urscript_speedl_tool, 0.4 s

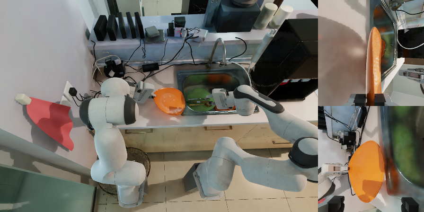R 309 956 589, -89 41 18, 41 91 -6, 61. L -64 992 647, 88 47 -1, 47 -88 2, 8. Camera 1095, -2 87 50, 100 2 0

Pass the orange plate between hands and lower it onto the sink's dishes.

speedl(in_tool([-0.028, -0.023, 0.095, 0.18, -0.05, 0.01]), a=5) # right
rq_move(52) # right
speedl(in_tool([-0.012, 0.062, 0.042, -0.33, -0.18, 0.09]), a=5) # left
rq_move(255) # left
